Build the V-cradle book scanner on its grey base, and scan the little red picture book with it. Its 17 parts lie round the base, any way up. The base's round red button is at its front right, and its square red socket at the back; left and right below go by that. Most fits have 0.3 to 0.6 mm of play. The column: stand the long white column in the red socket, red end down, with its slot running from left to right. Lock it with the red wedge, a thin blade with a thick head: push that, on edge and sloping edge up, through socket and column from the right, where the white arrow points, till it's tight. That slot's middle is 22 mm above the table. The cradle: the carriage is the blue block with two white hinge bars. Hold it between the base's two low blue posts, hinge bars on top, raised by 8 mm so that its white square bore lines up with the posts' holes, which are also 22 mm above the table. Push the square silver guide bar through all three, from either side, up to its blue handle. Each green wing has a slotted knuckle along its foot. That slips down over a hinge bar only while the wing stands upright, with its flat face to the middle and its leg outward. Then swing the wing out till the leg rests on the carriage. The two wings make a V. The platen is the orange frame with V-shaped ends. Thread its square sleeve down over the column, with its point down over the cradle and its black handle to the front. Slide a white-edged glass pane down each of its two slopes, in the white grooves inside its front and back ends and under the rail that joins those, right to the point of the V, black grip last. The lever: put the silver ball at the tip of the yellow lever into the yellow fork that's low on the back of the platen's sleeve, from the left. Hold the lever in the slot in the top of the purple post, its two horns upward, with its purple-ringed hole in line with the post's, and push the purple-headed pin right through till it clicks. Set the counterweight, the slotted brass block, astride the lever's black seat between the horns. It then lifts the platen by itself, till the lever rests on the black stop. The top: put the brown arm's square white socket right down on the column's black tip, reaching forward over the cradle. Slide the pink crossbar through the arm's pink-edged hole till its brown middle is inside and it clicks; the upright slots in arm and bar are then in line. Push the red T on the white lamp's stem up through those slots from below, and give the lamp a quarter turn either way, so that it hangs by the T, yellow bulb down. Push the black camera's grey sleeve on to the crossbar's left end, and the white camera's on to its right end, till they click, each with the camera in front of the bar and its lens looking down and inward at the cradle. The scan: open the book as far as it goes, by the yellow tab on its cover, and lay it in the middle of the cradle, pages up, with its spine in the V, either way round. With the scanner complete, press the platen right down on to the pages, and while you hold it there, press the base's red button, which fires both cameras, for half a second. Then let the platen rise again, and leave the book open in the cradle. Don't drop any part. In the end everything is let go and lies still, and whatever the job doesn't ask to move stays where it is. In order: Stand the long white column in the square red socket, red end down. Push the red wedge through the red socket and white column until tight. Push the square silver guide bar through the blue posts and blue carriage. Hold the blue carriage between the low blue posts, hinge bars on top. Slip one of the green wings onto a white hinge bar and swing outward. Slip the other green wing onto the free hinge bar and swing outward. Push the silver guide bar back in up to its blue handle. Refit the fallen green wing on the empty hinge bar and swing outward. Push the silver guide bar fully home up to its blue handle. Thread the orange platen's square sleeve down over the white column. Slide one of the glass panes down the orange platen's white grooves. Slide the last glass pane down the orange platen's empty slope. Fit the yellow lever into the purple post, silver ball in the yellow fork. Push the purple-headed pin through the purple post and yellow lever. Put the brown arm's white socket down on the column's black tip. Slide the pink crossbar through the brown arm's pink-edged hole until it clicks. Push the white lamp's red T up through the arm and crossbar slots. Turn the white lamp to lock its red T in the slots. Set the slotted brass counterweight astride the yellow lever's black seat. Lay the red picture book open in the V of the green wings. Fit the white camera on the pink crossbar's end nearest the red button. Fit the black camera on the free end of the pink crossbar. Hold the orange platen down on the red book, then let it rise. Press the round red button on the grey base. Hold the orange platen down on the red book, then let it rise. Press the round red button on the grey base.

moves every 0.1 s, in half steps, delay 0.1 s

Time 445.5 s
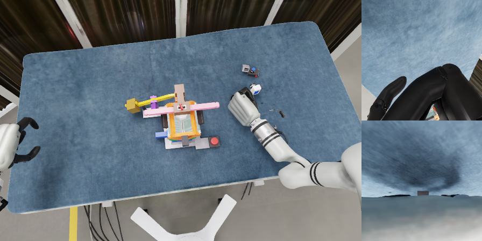C568 R563686346539571558416501555027e597613267 L408646297542583538497460592045e390568218

R508504513
R507502511
R503502506
R505502509
R505502511
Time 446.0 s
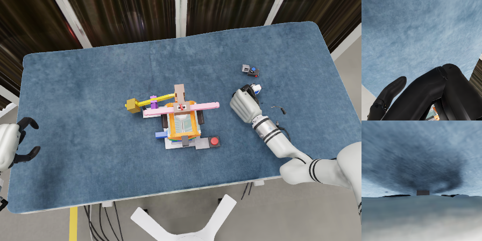C568 R565687349540571558416502555027e595614267 L408646297542583538497460592045e390568218

R505500511
R501500504
hold
hold
hold
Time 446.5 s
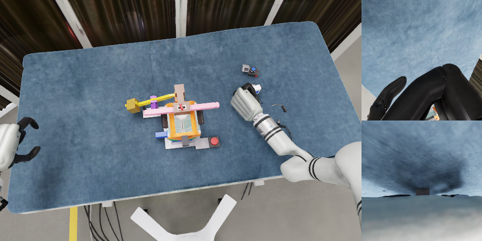C568 R566687350540571558416502555027e595614267 L408646297542583538497460592045e390568218

R500500500500502502468
R500500500500502502468
R500500500500500500489
R500500500500500500489
R500498500500500500489
hold
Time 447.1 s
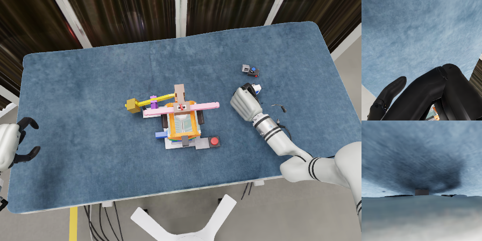C568 R565687350539571558416501555017e595614267 L408646297542583538497460592045e390568218

hold
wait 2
R502480500500498498490
R500458500501496496490
R491440491502484488490
R481434479501472480490
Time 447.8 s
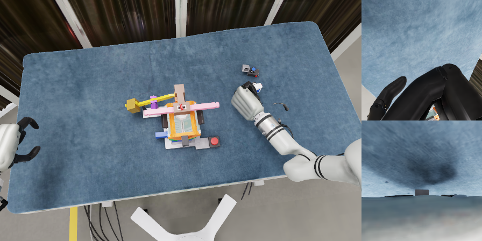C568 R565682349540570560415504552017e598608269 L408646297542583538497460592045e390568218

R476428469501468478490
R474422466503468478490
R472424464503468480490
R474428464505468480490
R478436467507468479490
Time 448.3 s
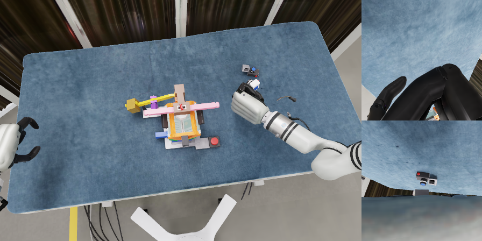C568 R558664341533561572406520526017e605585274 L408646297542583538497460592045e390568218

R480442469507468479490
R482448471509468479490
R483452474509470479490
R487460474511470477490
R487462478513468479490
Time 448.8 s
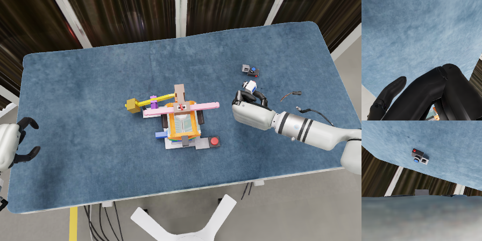C568 R552652333522552582407536503017e605568274 L408646297542583538497460592045e390568218

R488470480511470479490
R488470482513470479490
R490474483515470480490
R492478483515470480490
R492482487515470480490
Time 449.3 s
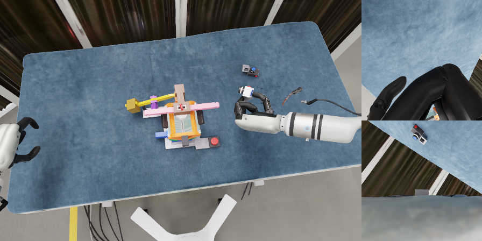C568 R549644326504538592419555480017e601557274 L408646297542583538497460592045e390568218

R491484489515470480490
R493486489517470480490
R493488491517470480490
R493492491517472480490
R493492493518472482490
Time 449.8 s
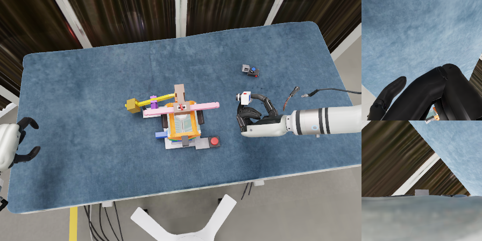C568 R546641322484526595438572469017e597550274 L408646297542583538497460592045e390568218

R493496493518472482490
R495496495518470482490
R493498495518472482490
R492500497520472482490
R493502495520472482490
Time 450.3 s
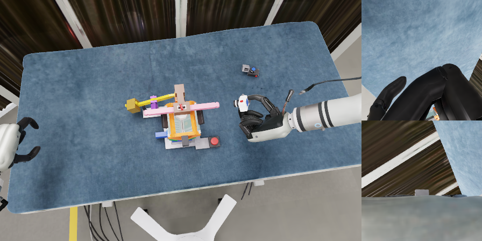C568 R545640320462515591459586469017e594547274 L408646297542583538497460592045e390568218

R492504497520474482490
R490506499522474483490
R490506501522474483490
R488506500522474485490
R484506500524474485490
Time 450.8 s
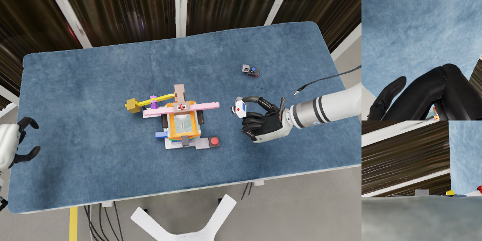C568 R543642320444506582479595479017e591546274 L408646297542583538497460592045e390568218

R482508500524476485490
R480506499524476485490
R478504501524478485490
R478502501520482488490
R480500499515486490490
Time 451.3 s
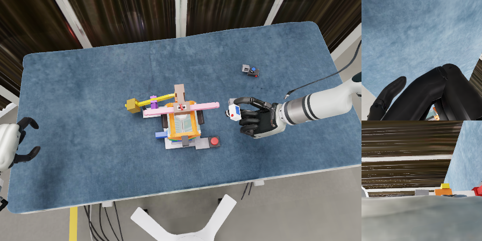C568 R538643320426497567496600500017e589544274 L408646297542583538497460592045e390568218

R490500499509494495490
R490498499
R488500498
R484500498
R482500498
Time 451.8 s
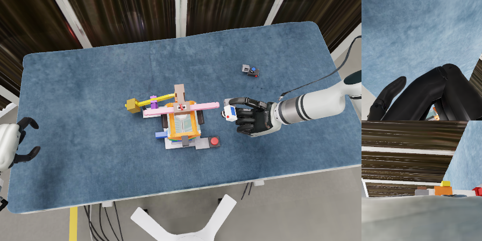C568 R535643320423496563500600505017e587543274 L408646297542583538497460592045e390568218

R488500496
R494500497
hold
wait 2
R494500501
R490500503502498500490
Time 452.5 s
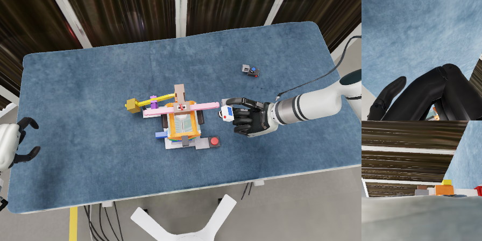C568 R533643319423496563499600505017e587543274 L408646297542583538497460592045e390568218

R486500500
R484500500
R486500496
R488500496
R490502497
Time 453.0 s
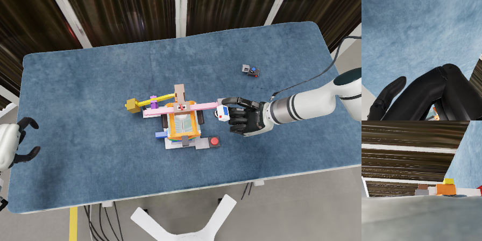C568 R531643320422495563499600506017e586543275 L408646297542583538497460592045e390568218

R486500496
R484500496
R484500498
R488502498
R488500496
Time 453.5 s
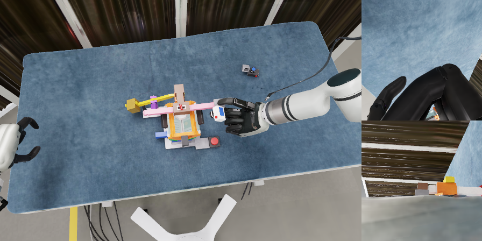C568 R528643319422496563499600506017e584542275 L408646297542583538497460592045e390568218

R500500500
R500500500
hold
hold
hold
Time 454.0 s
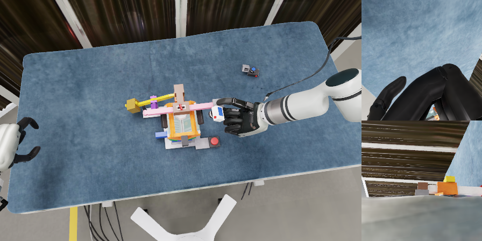C568 R527643319422495563499600506017e584542275 L408646297542583538497460592046e390568218

R500502498
R501502496500498500490
R496502498
R490500499
R488500498
R488498498
R490498499
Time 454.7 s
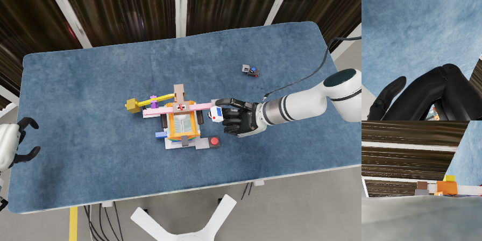C568 R526643319422496562500600506017e583543276 L408646297542583538497460592046e390568218

R500500500
R500500500
hold
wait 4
R500500498499500504490
R496500498
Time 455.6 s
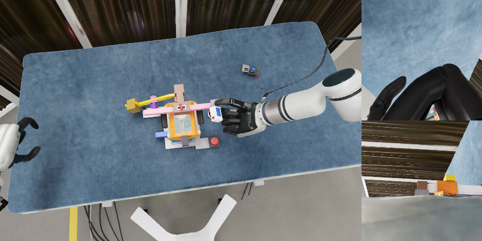C568 R526643319422495562499600506017e583543276 L408646297542583538497460592046e390568218

R494502499
R494500499
R496500499
hold
R500500500
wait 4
R500500500500500500523
R500500500500500500523
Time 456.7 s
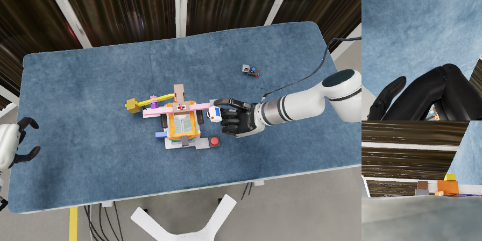C568 R525644319422494562498600506017e584544276 L408646297542583538497460592046e390568218

R500500500500500500511
R500500500500500500505
hold
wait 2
R516500498
R529502496
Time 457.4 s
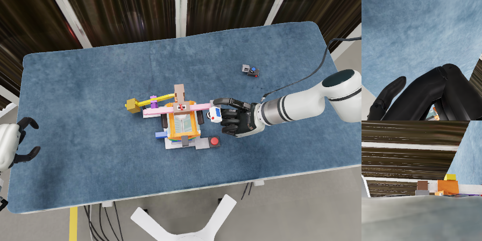C568 R526644319422494562497600506027e584544276 L408646297542583538497460592046e390568218

R526502499
R522500501
R522498499
R522498499
R520500501
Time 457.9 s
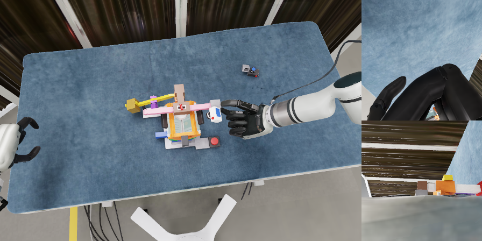C568 R531644318422494562497600506027e587544275 L408646297542583538497460592046e390568218

R518500500
R518500500
R518498498
R512498500
R506500501
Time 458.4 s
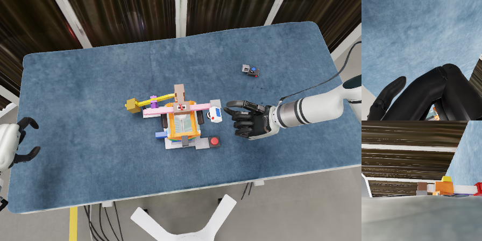C568 R534644317422494562497600506027e589544274 L408646297542583538497460592046e390568218

hold
hold
R515502506509492489511
R528504514519484480511
R533506526523482477506
R530508534523482475500
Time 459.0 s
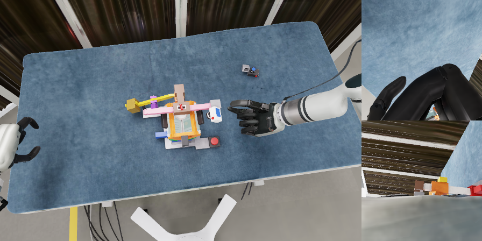C568 R538645319417497555506599514034e589543274 L408646297542583538497460592046e390568218

R529510540523482475500
R527514540523482475500
R529518542521482475500
R527520542521482475500
R529524544521482475500
